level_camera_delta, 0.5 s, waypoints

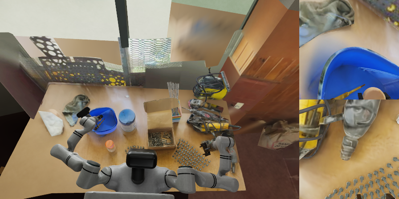R 416 1276 366, -10 99 14, 30 16 -94, 50. L -369 1285 613, -3 86 50, 80 -29 54, 40. Camera 1419, 2 85 53, 100 -2 0

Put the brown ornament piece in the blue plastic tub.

R623540467498500459499 L483594558499495506460
